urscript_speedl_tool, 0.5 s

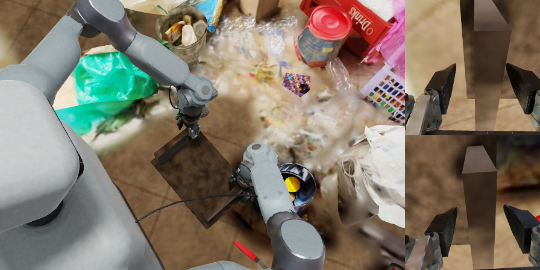R 118 1258 221, -15 98 -13, 64 0 -77, 53. L -65 1258 437, -17 98 -13, 64 1 -77, 55. Camera 1371, 0 95 33, 100 0 0

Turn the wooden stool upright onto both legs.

speedl(in_tool([0.006, -0.001, 0.019, 0.00, 0.00, -0.01]), a=5) # right
rq_move(255) # right
speedl(in_tool([0.006, 0.001, 0.019, -0.01, 0.00, 0.00]), a=5) # left
rq_move(255) # left
